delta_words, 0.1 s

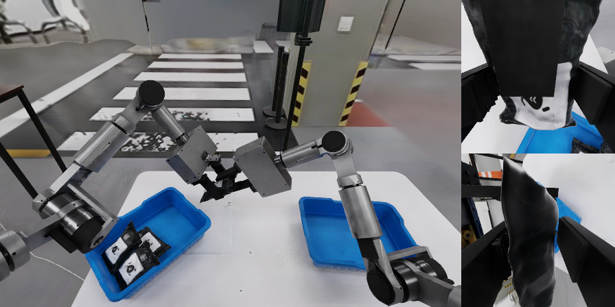R -10 426 448, -78 59 21, 57 80 -16, 38. L -23 437 447, 58 80 -17, -26 -1 -97, 65. Base. Camera 651, 0 59 81, 100 -1 0

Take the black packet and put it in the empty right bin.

R right 1 down 4 tipaway 0 close 38 L left 2 away 1 tipaway 0 close 41
